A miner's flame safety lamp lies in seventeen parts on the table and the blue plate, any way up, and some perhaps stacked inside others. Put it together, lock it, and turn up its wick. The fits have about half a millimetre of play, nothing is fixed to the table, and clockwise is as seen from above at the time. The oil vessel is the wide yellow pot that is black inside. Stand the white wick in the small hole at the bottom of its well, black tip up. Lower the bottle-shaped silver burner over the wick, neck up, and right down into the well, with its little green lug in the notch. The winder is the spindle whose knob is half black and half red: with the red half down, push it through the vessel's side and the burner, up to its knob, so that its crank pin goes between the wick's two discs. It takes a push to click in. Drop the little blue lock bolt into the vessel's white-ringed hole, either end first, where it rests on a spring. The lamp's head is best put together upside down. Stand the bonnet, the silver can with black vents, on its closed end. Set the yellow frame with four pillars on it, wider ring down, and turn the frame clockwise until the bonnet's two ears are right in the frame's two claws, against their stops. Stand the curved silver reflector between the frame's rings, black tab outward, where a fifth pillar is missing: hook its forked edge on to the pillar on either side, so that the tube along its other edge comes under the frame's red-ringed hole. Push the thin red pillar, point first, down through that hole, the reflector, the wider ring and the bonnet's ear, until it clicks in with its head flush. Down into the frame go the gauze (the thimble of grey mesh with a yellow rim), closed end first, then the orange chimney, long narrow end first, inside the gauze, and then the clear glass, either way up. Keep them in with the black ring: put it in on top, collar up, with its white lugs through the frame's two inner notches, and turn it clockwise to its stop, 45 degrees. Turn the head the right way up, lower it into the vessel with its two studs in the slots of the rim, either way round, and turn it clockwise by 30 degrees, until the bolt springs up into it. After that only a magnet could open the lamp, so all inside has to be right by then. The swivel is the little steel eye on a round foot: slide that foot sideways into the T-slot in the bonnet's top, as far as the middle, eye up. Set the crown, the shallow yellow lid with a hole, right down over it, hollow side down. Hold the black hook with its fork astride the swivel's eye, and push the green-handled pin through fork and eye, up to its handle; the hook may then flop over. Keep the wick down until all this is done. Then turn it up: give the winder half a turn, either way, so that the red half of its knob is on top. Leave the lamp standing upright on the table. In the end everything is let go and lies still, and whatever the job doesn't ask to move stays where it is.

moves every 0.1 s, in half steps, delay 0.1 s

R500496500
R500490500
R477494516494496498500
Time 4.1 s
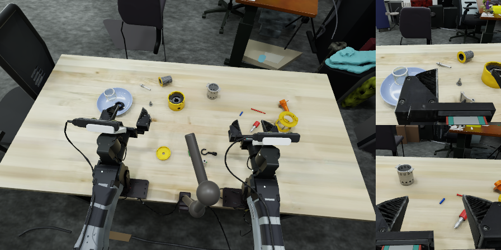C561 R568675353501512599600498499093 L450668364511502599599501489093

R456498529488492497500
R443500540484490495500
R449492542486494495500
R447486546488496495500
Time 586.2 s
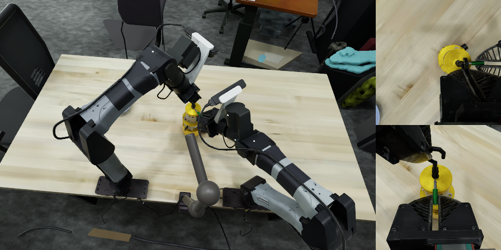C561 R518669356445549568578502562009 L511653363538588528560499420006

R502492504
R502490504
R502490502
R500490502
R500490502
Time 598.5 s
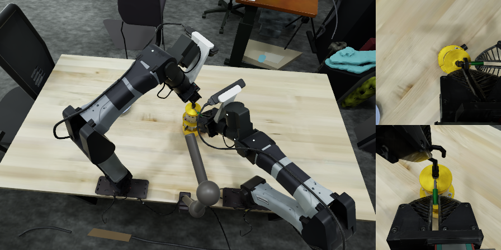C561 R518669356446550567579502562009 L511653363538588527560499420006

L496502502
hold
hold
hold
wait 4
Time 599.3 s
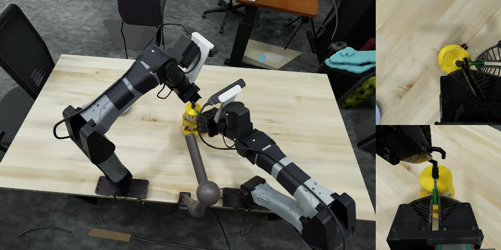C561 R518669356446550567579502562009 L511653363537589527560499420006

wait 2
R498498500502500502500
R498494502
R498494504504500502500
R498494504
R498496504
hold
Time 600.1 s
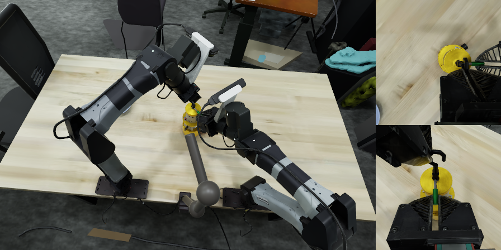C561 R518668356445549568579502562009 L511653363537589527560499420006

hold
hold
hold
hold
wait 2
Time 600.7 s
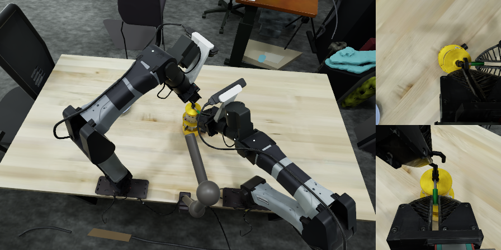C561 R517667357445548569579502562009 L511653363537589527560499420006

hold
R500504500
R500504500
R500506500 L502498500
R500506500 L502500498
R502506500 L504498498
R502506498 L504498498
R502504498 L506498496500502498500
R502506498 L506498496
R502506498 L506498496
R502506498 L506500496
R502506498 L506498496
R502504498 L504498496
R502504498 L504498498
R500504498 L504498498
R502504500 L504498498
R502504500 L504498498
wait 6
L502498498
L504498498
L504498496500502500500
L504498496
L502498498
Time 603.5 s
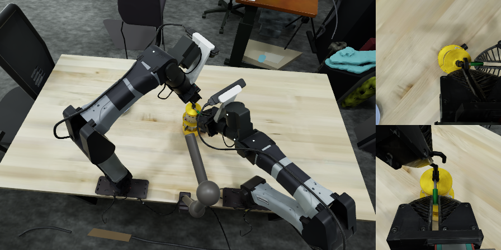C561 R518668356445548568578501562009 L512653363537589528560500420006

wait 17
R498510502496500498500
R496520502494500496500
R496524504492500497500
R498520504494500496500
R498514504
R498512506496500498500
R501510508498502500500
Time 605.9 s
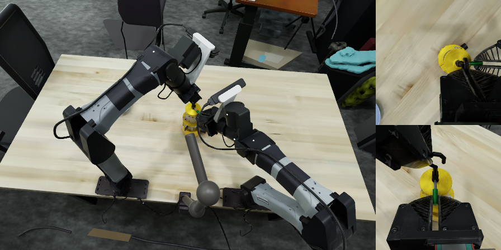C561 R517668357445548569578501562009 L512653363537589528560500420006

R499506508
R500508506498500500500
R500508506
R499506508498500500500
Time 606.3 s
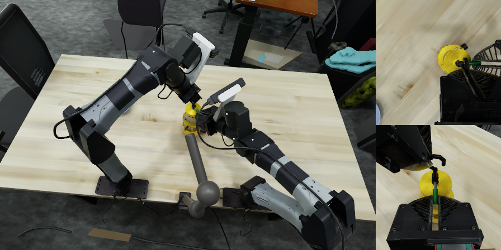C561 R517668358445547569578501562009 L512653363537589528560500420006

R499504508500500500500
R499500508
R499502508
R499500508
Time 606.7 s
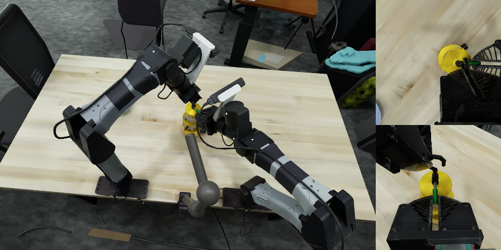C561 R517668358445547569578501562009 L512653363537589528560500420006

R501502508
R501500508
R501500508
R501500508
R500500506
R500498504
hold
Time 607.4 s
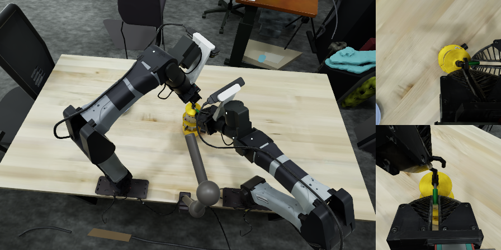C561 R516668358444547569578501563009 L512653363537589528560500420006

hold
hold
hold
hold
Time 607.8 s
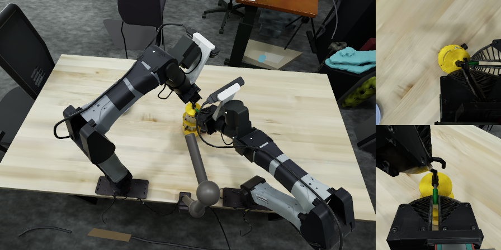C561 R516668359444547568578501563009 L512653363537589528560500420006

R490498499500498502500 L506500494498502496500
R480498499502496502500 L511498489496502494500
R478498502 L513498487494502494500
R480494505 L515498483491504493500
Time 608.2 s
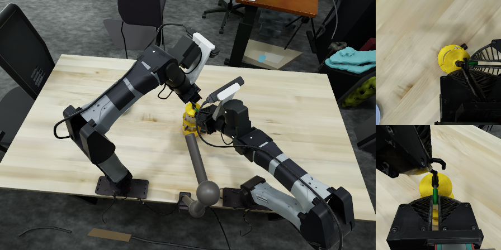C561 R516668359444547569578501563009 L512653363537589527560500420006

R480494497500494502500 L520498478491506491500
R475494492500492504500 L522498474489506489500
R477492492500492506500 L528498468487508487500
R477490492502492506500 L531496462485510485500
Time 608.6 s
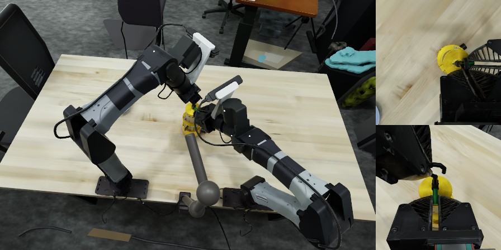C561 R515668360444547568578501563009 L512653363538589527559499420006

R479490492502492504500 L531496462485510485500
R479490492502492504500 L531496464485510487500
R486494495502496504500 L524498472489508489500
R492496499500498502500 L519498481491506491500
R496498500 L515498485493504492500
R498498502500502502500 L511498489496504494500
R500500502 L508498493498502496500
L508498493
L504498498500500498500
R500500502500502500500 L498500504502500500500
L496500504
L496500504
L496500504
L498500504
L498500504
L498500504
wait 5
R498504502 L496502504502498502500
R494508504 L496504504
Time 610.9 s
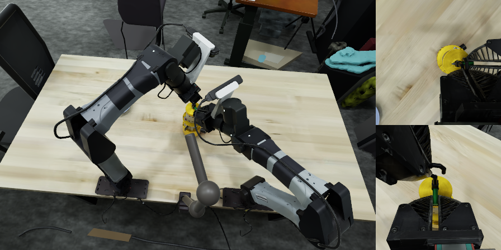C561 R515668361444547569578502562009 L512653363538589527559499419006

R494506504 L494504506500496502500
R496504502500498500500 L494504504
R496504498 L494504502
R496504498 L496504500
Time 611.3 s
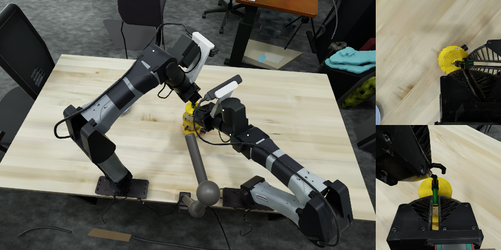C561 R515668362445546570579501562009 L512653364538588528560499420006

R496504496500498500516 L496504500500498502516
R498504496500498500516 L496504500500498502516
R496502496500496500510 L492506501500496504510
R494500494 L484508505501494508500
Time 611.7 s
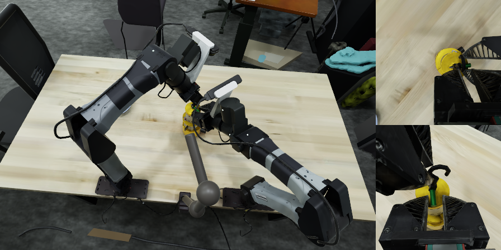C561 R515668362446547570579501561023 L513653363541588526559497419020

R494498494 L484508505503494508500
R496500494 L486506505503496508500
R496500494 L486506503501496508500
R496500494 L490506503500498506500
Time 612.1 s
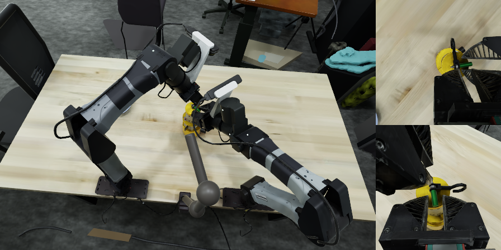C561 R515668362446547570579501561023 L513653364540588527559498420020

R498500496 L496504502
hold
hold
hold
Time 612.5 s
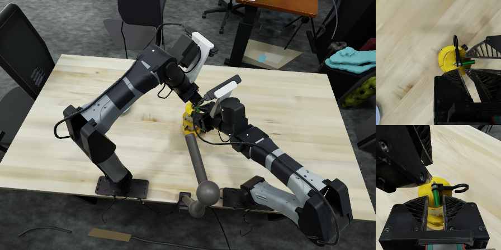C561 R514668361444546569578501562023 L512653364538589527560499420020

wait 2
R506496496502500502500 L502486494502502496500
R509488491504500504500 L503468490503502490500
R517480485504500504500 L495448484507502485500
R525476482504502504500 L484432479511500483500
